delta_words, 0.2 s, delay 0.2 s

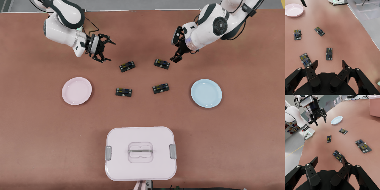R -190 865 581, 76 65 7, -30 44 -85, 89. L 156 871 575, -38 89 25, 36 -11 93, 89. Camera 1034, -2 94 35, 100 2 0

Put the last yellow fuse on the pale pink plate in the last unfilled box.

R left 2 up 8 near 10 tipnear 1 cw 1 L left 5 up 13 near 6 tipnear 1 ccw 1 tipleft 2
